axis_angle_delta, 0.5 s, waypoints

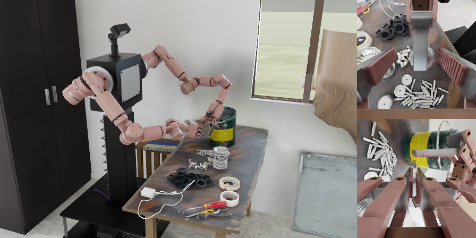R 443 105 169, 30 84 -46, 16 43 89, 4. L 446 97 175, -24 -66 -71, -94 34 0, 69. Camera 939 -1676 929, -32 88 -34, 94 34 0

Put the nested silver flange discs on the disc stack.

right position: 0.0 -0.1 -0.2; rotation: -0.95 0.29 0.13 0.3; gripper: 0.0
left position: -0.5 0.5 0.4; rotation: -0.39 -0.85 -0.35 0.3; gripper: 5.1
